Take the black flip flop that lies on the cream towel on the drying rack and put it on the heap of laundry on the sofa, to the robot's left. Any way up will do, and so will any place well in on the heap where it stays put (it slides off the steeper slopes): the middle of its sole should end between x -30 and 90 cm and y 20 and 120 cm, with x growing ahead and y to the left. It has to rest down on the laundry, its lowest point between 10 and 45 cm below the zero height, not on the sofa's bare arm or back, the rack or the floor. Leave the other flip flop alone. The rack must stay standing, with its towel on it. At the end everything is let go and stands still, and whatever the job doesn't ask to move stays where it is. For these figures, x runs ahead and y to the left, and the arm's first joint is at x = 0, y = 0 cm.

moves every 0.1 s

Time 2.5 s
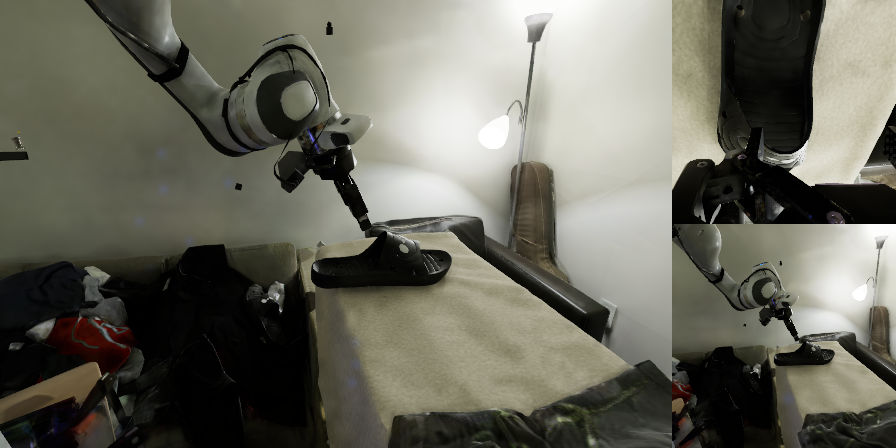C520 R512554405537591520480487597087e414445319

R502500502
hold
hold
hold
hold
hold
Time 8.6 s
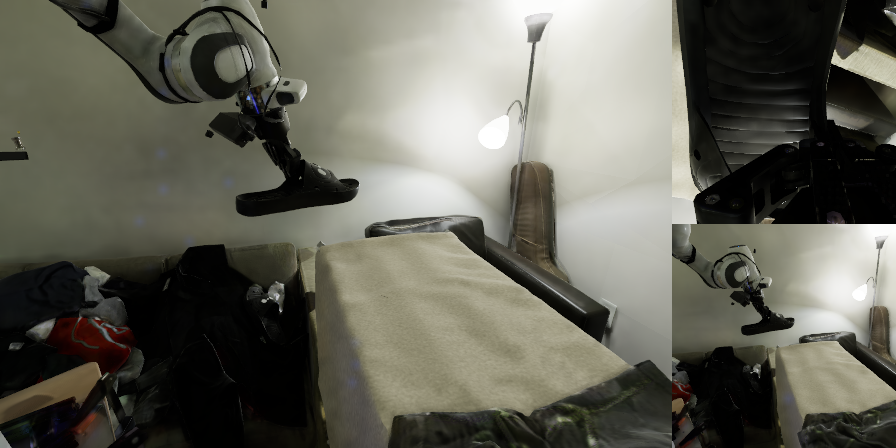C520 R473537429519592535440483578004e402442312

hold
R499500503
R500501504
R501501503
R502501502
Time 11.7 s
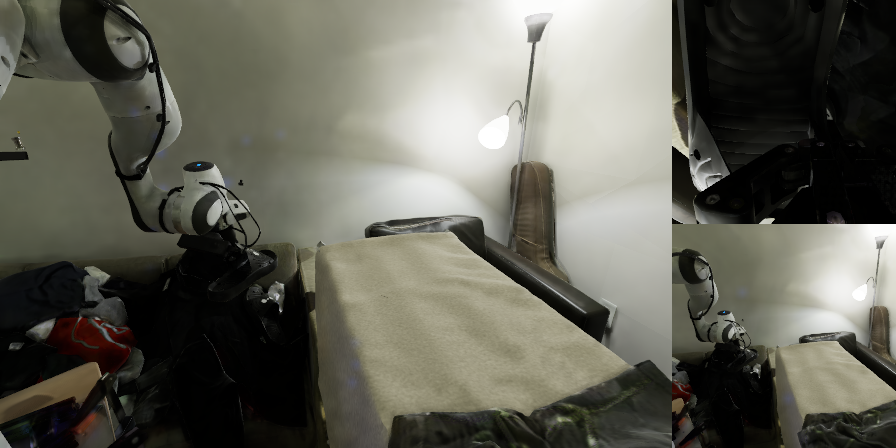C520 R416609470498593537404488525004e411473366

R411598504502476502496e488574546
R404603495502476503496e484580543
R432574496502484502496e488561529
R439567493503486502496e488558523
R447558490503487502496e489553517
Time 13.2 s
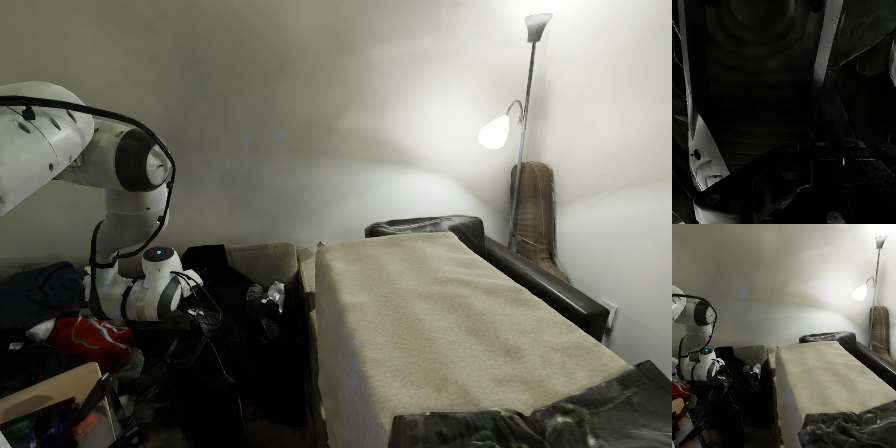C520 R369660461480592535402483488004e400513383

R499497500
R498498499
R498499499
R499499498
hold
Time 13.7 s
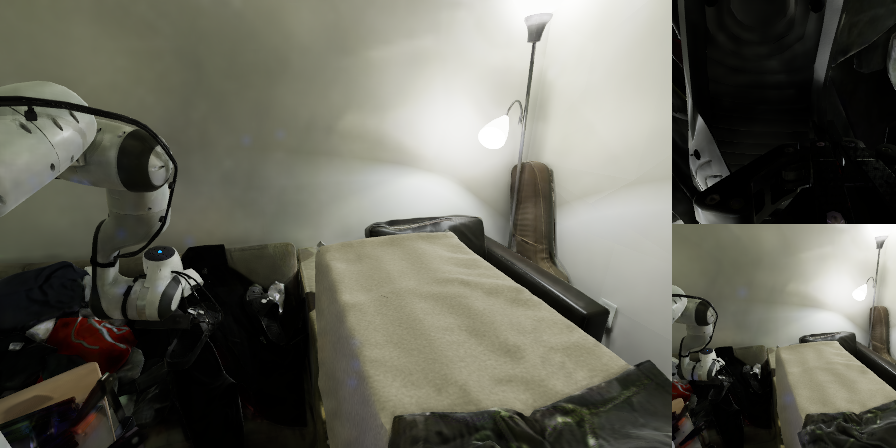C520 R368659461479591535402483487004e401513383

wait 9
R500506502
R500512503
R500515504
R500519504
R500520506
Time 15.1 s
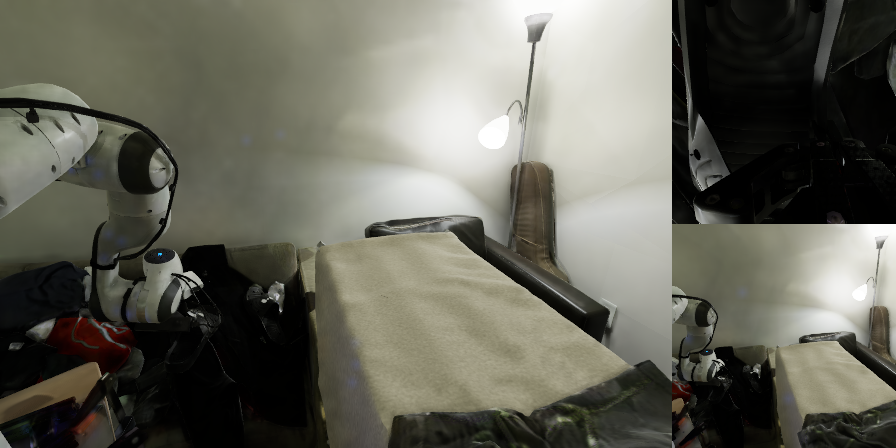C520 R368661460479592534402482487004e402514383

R501520508
R501519509
R501518509
R500518508
R500515508
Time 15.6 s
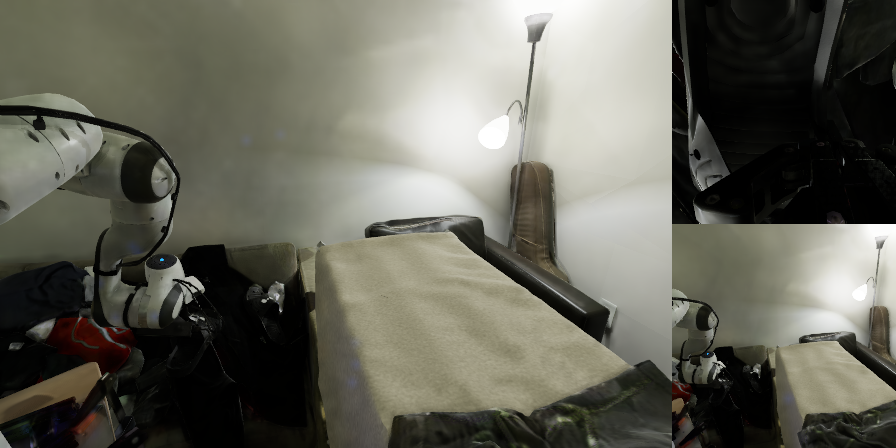C520 R369665460479592534402482487004e402518384

R500513507
R500510507
R500508507
R499507507
R499507507
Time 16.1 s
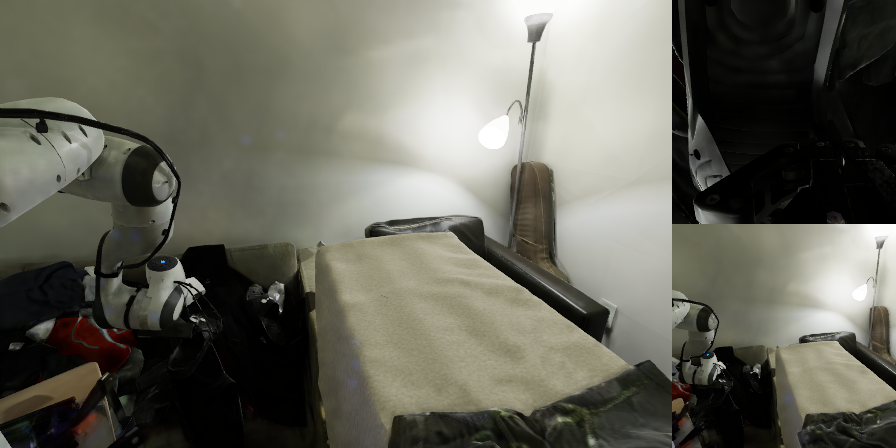C520 R369666461479591535402482487004e402520384

R499507506
R499506504
R499504502
R499502500
hold
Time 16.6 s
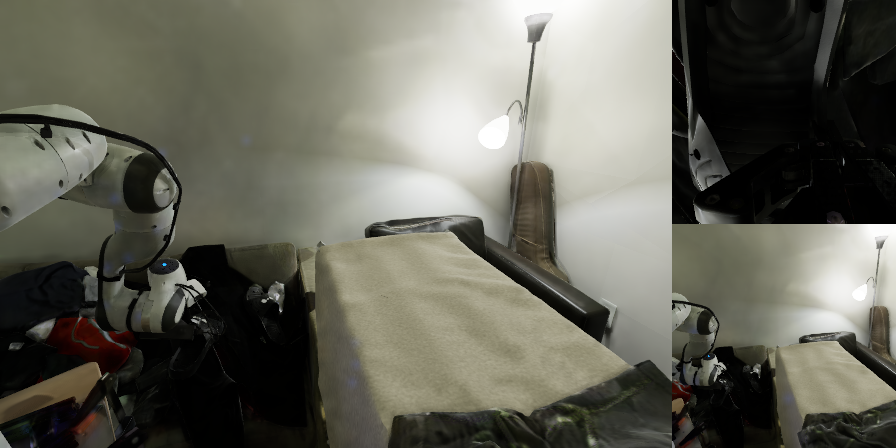C520 R369668462479591535402482487004e402522384

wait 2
R500499499
R501499499
R501499499
R501498499
R501498499
R501498499
R501498499500500499540
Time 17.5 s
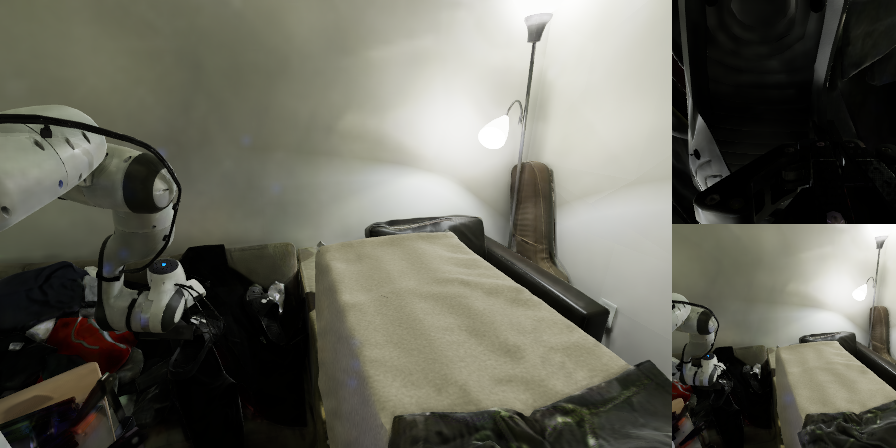C520 R368669462479591535402482487005e401522384

R501498499500500499540
R501498499500500499540
R501499498499500500540
R502495494499500500540
R504491492499501500540
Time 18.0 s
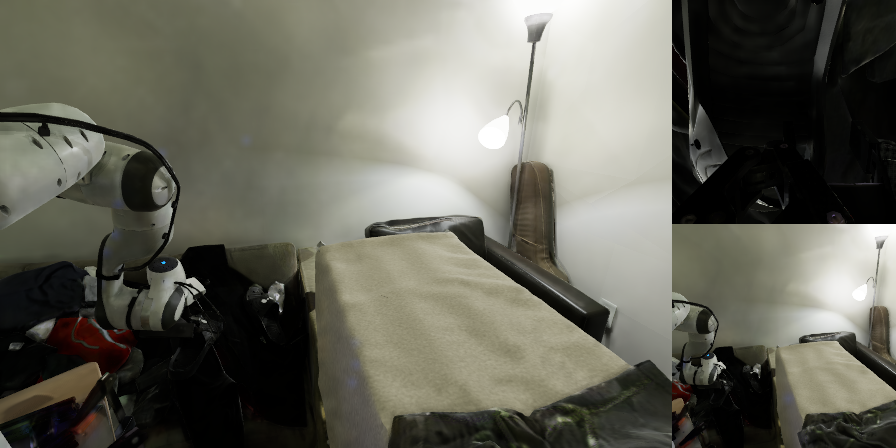C520 R368668463479591535402483486049e401521384

R505480488499501500540
R507471485499501500533
R507458481500501501523
R508449477500501501513
R508446475
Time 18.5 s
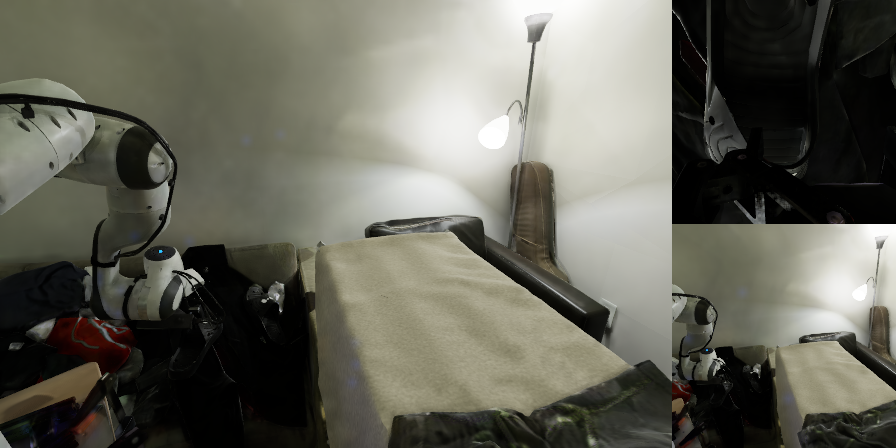C520 R370657460480592535402484485087e402510383

R506445473
R503452475
R501459478
R499473483
R498484488501502503500
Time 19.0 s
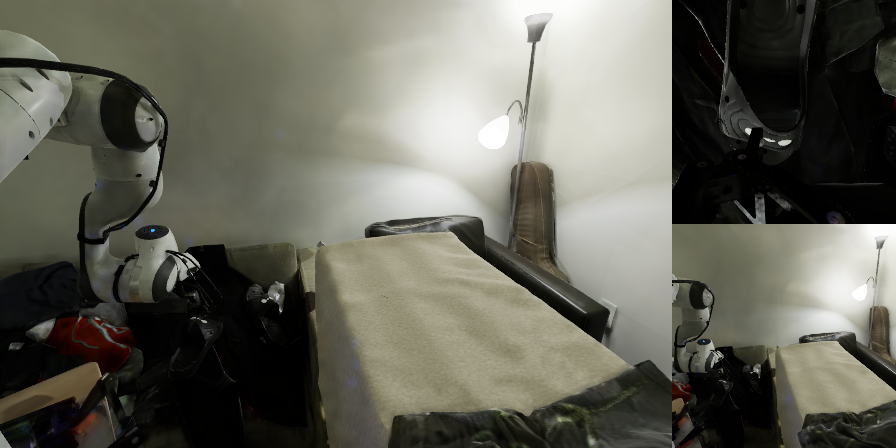C520 R373643454481592534402485485087e403495379

R497492493501502503500
R496496496501502503500
R496497499502502503500
R496497500502502503500
R497497500
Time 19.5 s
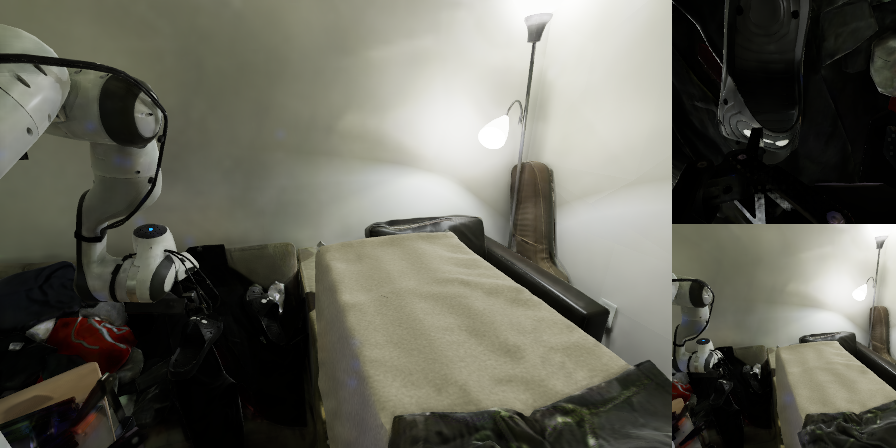C520 R372642452480592534402484486087e404494378

R498499500
hold
hold
hold
hold
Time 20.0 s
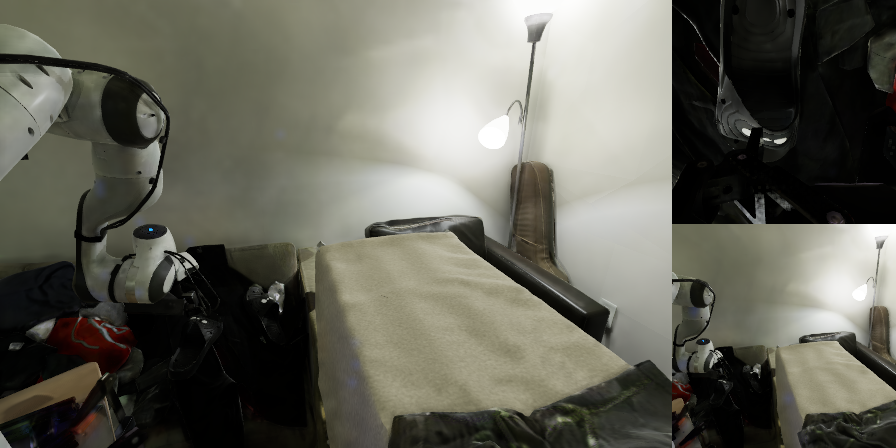C520 R372641452479591535402483487087e405494378

hold
hold
hold
hold
hold
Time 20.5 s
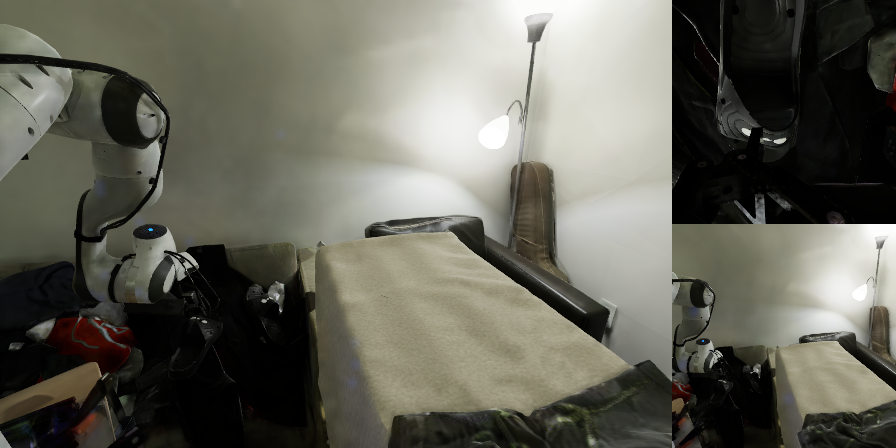C520 R372641452479591535402483487087e405494378

hold
hold
hold
hold
hold
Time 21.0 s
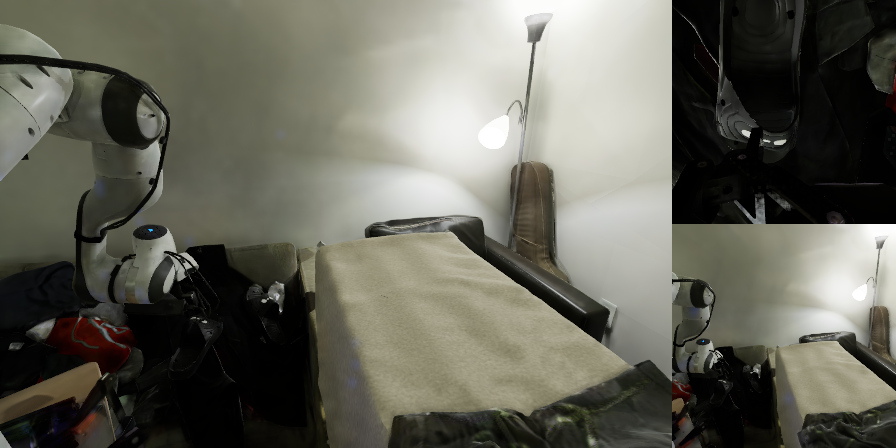C520 R372642452479591535402482487087e405494378

R500500502
R500500502
R500500502
R500500502
done
